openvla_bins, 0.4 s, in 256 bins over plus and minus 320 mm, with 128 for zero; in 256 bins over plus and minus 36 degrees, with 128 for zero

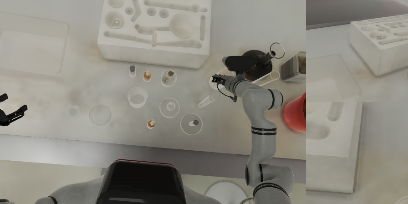R 276 -108 821, -5 -31 95, 100 1 6, 7. L -426 5 585, 36 -56 74, 88 47 -7, 66. Camera 854, 6 -20 -98

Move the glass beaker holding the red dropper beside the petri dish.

130 122 96 128 128 128 0 128 128 128 128 128 128 255
